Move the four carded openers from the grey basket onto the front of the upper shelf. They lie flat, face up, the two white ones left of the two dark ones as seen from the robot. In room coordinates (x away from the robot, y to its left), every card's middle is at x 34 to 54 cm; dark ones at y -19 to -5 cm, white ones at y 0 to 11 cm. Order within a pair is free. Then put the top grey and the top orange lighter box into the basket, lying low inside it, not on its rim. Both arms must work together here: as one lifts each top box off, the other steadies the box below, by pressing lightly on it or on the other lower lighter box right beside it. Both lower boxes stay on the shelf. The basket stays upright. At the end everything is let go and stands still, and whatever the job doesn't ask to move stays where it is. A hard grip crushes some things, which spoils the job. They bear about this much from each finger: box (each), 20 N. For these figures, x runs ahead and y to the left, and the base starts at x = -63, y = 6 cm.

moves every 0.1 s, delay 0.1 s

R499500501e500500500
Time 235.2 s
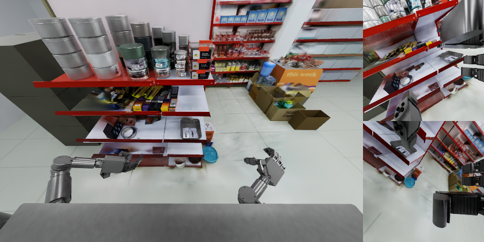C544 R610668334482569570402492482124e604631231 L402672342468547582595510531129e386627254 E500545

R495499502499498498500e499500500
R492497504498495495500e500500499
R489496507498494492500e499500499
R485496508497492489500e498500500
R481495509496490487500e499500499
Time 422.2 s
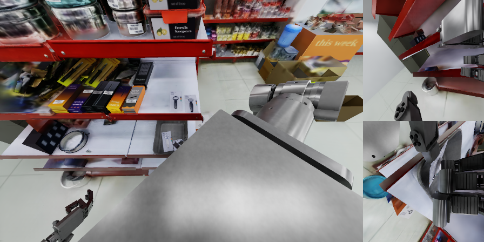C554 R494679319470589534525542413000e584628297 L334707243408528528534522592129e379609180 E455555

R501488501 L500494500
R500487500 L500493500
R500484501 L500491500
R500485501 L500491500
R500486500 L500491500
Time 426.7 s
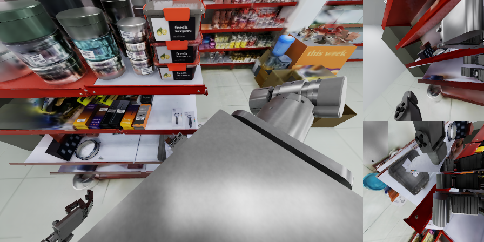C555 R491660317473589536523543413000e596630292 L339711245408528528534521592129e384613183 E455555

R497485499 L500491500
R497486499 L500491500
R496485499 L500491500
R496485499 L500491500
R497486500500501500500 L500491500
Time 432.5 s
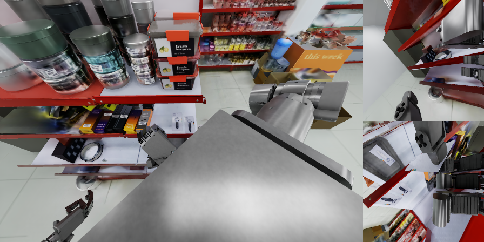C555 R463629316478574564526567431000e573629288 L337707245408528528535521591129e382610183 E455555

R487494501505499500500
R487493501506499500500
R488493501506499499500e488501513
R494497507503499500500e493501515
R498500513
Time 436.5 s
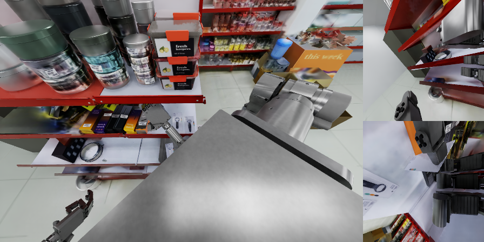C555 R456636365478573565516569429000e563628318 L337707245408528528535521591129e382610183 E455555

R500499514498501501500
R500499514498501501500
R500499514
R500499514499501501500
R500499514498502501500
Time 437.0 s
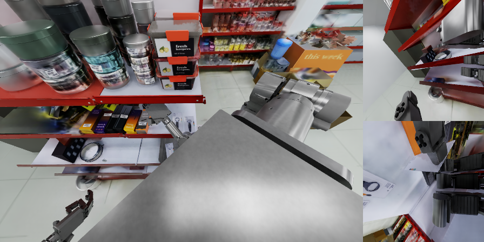C555 R456635372478574563513567427000e562627321 L337707245408528528535521591129e382610183 E455555

R500499514
R500500509499500500500
R500499509498501500500
R500499512
R499499513498501501500
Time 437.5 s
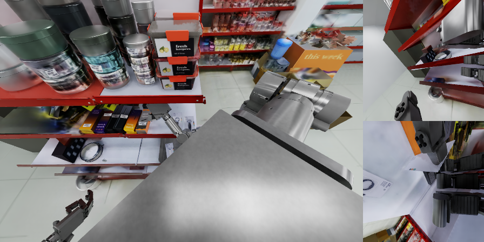C555 R456636378478576561511564424000e561626324 L337707245408528528535521591129e382610183 E455555

R500499514
R500500514499501501500
R500500514498501501500
R500499514498501501500
R500499509
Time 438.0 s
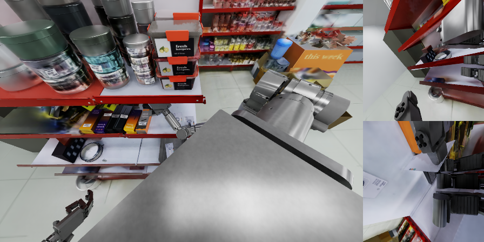C555 R456636386478577559509562422000e560625326 L337707245408528528535521591129e382610183 E455555

R500502498498501500500
R500506490496502501500
R500508489495502501500
R500507489496501501500
R500507489496501501500
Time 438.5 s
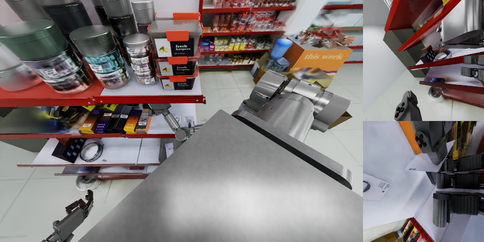C555 R456638384479580556506558419000e559626323 L337707245408528528535521591129e382610183 E455555

R500505492497501500500
R500505492497501500500
R500507490496501501500
R500508488495501501500
R500509488495502501500
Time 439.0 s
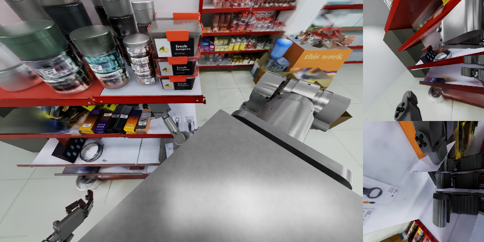C555 R456641379479583551503553415000e558627319 L337707245408528528535521591129e382610183 E455555

R500509489495502501500
R500506493496501500500
R500508493497501500500
R501511492496501500500
R502512491496501500500
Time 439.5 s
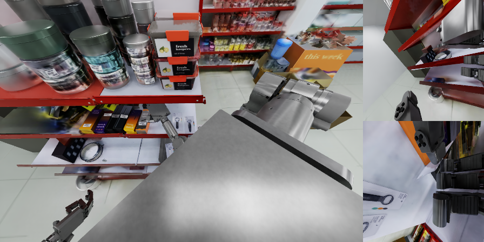C555 R456645373478586545500546411000e556627314 L337707245408528528535521591129e382610183 E455555

R501511491496502501500
R501510492496502500500
R501509493497501500500
R501508494497501501500
R501507495
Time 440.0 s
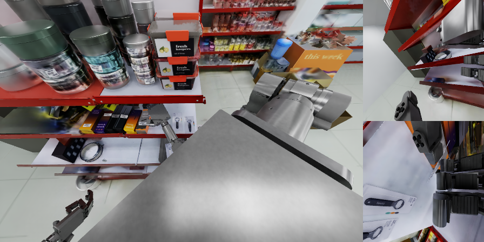C555 R456650369479589540498541409000e555627310 L337707245408528528535521591129e382610183 E455555

R501508496498501500500
R500507497
R500506497498501500500
R500506498
R500505498
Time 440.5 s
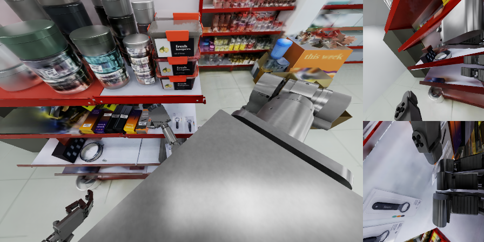C555 R457654367479590537496537407000e554627308 L337707245408528528535521591129e382610183 E455555

R501504498
R501504498499500500500
R500504498
R500503499499501500500
R500502499
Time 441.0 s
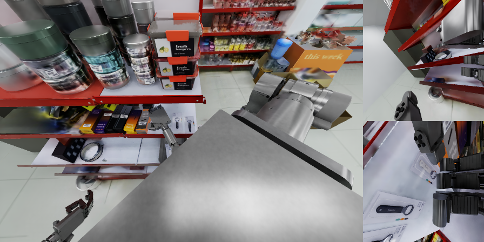C555 R457658366480591536497536407000e553627307 L337707245408528528535521591129e382610183 E455555

R500502499
R500502499499500500500
R500501499
R500502499
R500502499
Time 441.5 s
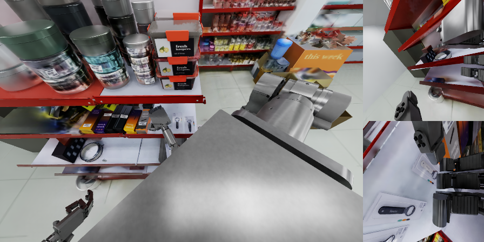C555 R457659366480592535496535406000e552627307 L337707245408528528535521591129e382610183 E455555

R500501499499501501500
R500502499
R500502499
R500501499
R500501499
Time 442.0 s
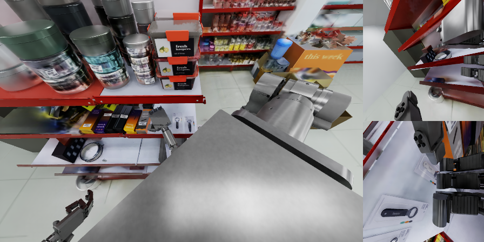C555 R457660365480592534495533406000e552627306 L337707245408528528535521591129e382610183 E455555

R500502500
R500502500499500500500
hold
hold
hold
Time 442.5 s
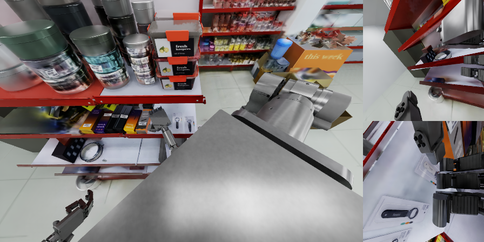C555 R457661365479592533495533406000e552627306 L337707245408528528535521591129e382610183 E455555

hold
R501499497e502500498
R501499489499498498500e508502496
R502498478497495497500e516504493
R504496467496492497500e524505489
R506494458495490497500e529505486
R507491450493488498500e532504484
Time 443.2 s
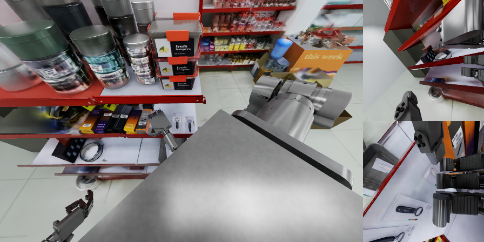C555 R458659354481594528504529404000e560628302 L337707245408528528535521591129e382610183 E455555

R509487444492487498500e534502483
R512483444492487498500e534500483
R514480447491487499500e533498483
R514479452491488500500e530497485
R513480461492490501500e526496487
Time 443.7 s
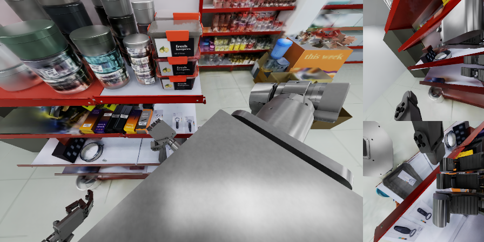C555 R464650325480598509528515405000e576629294 L337707245408528528535521591129e382610183 E455555

R511484472494493501500e520496490
R507490484496496501500e511497494
R502497494e505499498
hold
hold
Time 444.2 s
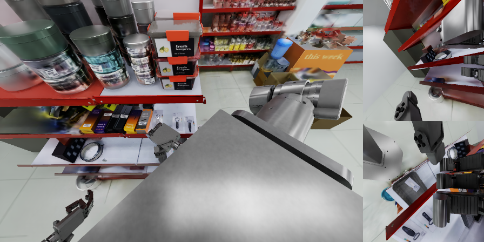C555 R468644315478598500537508407000e584628290 L337707245408528528535521591129e382610183 E455555

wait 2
R500502499e500500501
R499511495e499500503
R499522490500499499500e498501506
R500532487501499498500e497501508
R502540486501499498500e496502510
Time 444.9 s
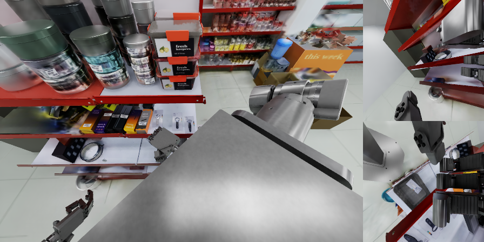C555 R467652311479598498538507408000e584628292 L337707245408528528535521591129e382610183 E455555

R505545487501498498500e497502512
R508549490e496502513
R512551493502498500500e496501514
R516550496502497500500e496501515
R519548499501496500500e496501515
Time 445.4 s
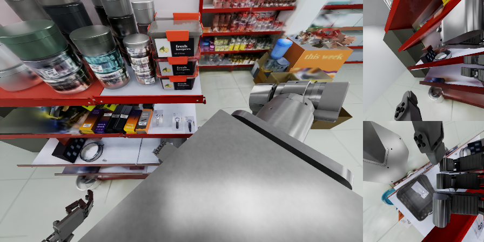C555 R471678304480598498541507409000e581629298 L337707245408528528535521591129e382610183 E455555

R521544502501496501500e496500514
R522539504501496500500e496500512
R521532505501496500500e497500511
R518525505501496501500e497500509
R514518505500497500500e498500507
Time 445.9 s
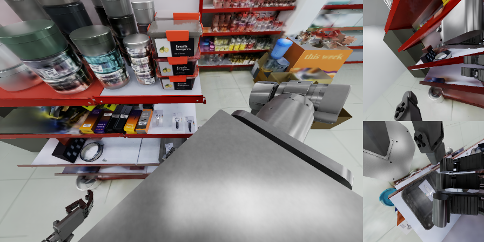C555 R483699305479598497548508412000e579630305 L337707245408528528535521591129e382610183 E455555

R509510503e499500504
R504503501e500500501
hold
hold
hold
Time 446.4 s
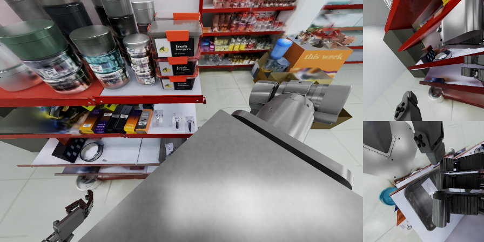C555 R486703307479598497549508413000e579630307 L337707245408528528535521591129e382610183 E455555

hold
R499504503500499500540 L500505500
R498508506500498500540 L500511500
R497511507501498500534 L500515500
R498511507501498500518e510514498 L500516500
R499509505500499500507e510511494 L500512500
R499509504500499500500 L500512500
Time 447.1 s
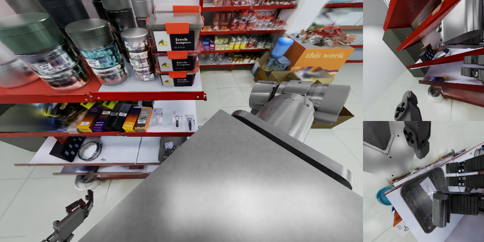C554 R484703312479598497552509415052e582631311 L337710246408528527534522592129e382612184 E455555

R497509506 L500514500
R497511507500498500500 L500515500
R498512507 L500515500
R499509505e506511499 L500512500
R499509504500498500500e506511498 L500512500
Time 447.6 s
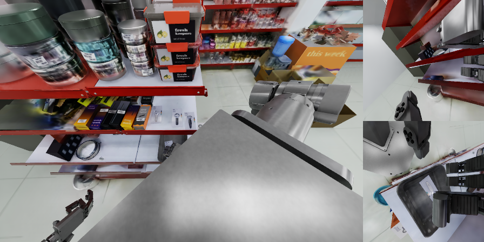C555 R486701319479598496553508416053e587630316 L339709251408528528535522591129e383611188 E455555

R498509505 L500513500
R498511507500498500500 L500515500
R497511507 L500515500
R498508505 L500512500
R499508505500499500500 L500512500
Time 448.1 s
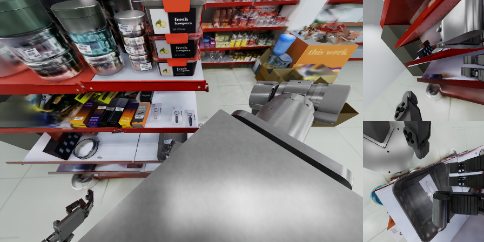C555 R481698312479598495558508419053e585629310 L337708239408528527533522592129e382611177 E455555

R498510507500498500500 L500513500
R498512507 L500515500
R498511507500498500500 L500515500
R498508505 L500512500
R499506506e506510501 L500512500
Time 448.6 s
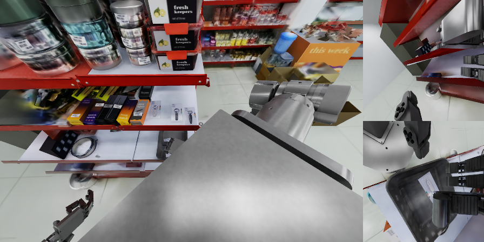C554 R480695321479598495559508419053e587627318 L336707246408528528535522591129e381609184 E455555

R500505507500499500500e508511502 L500514500
R500505507 L500515500
R501506508500498499500 L500515500
R500505506 L500511500
R500505506 L500511500
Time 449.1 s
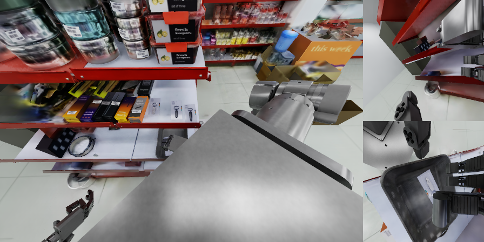C555 R479697321480598494561508421053e589632319 L335714242408528527534522592129e381616180 E455555

R500504508500499500500 L500514500
R500506508 L500516500
R501506508500498499500 L500515500
R500505506 L500511500
R501505506 L500512500
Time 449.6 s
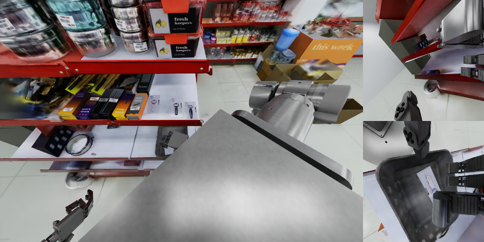C554 R482687330480598493562507422053e596624326 L338708248408528528535521591129e383610186 E455555

R500504507500499500500 L500514500
R500506508 L500515500
R500506508500498499500 L500515500
R500504506 L500512500
R501505506 L500512500
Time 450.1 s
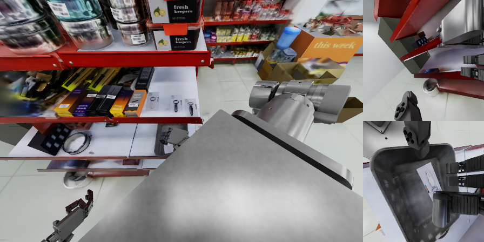C554 R479683330481598493564507424053e595623327 L335709245408528528535521591129e380611183 E455555

R500505507500499500500 L500513500
R500505507 L500513500
R501504506500499499500 L500512500
R501505506 L500511500
R500504504 L500508500
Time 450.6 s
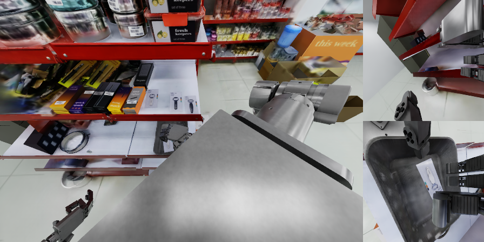C554 R486681336482598493566506425053e604623333 L342711247408528528535521591129e387613185 E455555

R500504505500499500500 L500504500
R500503506500498500500
R500503506
R500503506500499499500
R500503506
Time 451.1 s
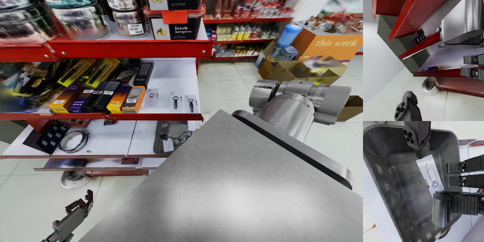C554 R486681339483598492567506426053e604621336 L342710247408528528534522591129e386613185 E455555

R500503505
R500502503
R500502503500499500500
R500502503
R500502504
